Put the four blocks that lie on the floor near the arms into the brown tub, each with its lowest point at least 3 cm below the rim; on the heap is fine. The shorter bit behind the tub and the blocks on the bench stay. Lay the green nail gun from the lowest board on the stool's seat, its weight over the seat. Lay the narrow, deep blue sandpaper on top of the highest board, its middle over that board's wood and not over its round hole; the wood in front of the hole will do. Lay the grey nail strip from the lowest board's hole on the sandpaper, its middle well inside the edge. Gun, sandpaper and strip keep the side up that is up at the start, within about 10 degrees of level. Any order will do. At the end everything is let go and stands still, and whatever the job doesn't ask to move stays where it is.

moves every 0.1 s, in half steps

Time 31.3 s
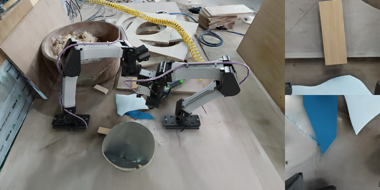C550 R506668374486598510524493597061 L480664421504594533600498494067

R496534478487478502500 L505528518514484499500
R495530479490482502500 L502528515513486501500
R495524482490486502500 L498522514513490504500
R495522485490490502500 L496518516513492504500
R497524486490490502500 L496516516513494504500
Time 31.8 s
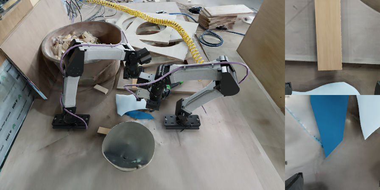C550 R506672373486599508517495598061 L482668422504594533600496500067

R498526487489492501500 L494518516513494504500
R498526487489492501500 L492520517513494504500
R498520487490494502500 L492516517512496505500
R498514487490494502500 L492510517512496505500
R501510487490496502500 L491506516512496505500
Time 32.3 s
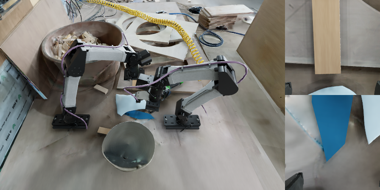C550 R505675373486599506514496599061 L482671422503594533600496500067

R501508487490496502500 L489502515513496504500
R502508486490498502500 L489500515513496504500
R504508487492498500500 L489500515513496506500
R502506489493498502500 L491496513512496505500
R501502493 L492494512510498504500
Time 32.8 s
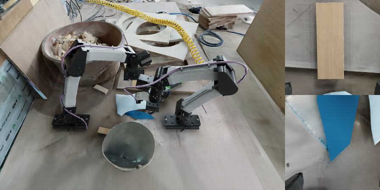C550 R505676371486599503513499599061 L481672424502593536600498502067

R501500496 L496496507506498503500
hold
hold
hold
hold
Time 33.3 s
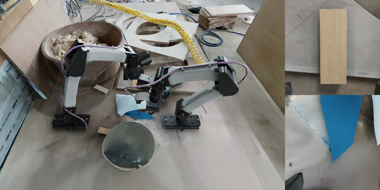C550 R505676371485599501513501599061 L481671425500592538600499503067

hold
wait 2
R497516503501500496490 L500516506
R495532506500500492490 L501532514
R493546507499500489494 L500550521
R489550509501500487500 L498564526
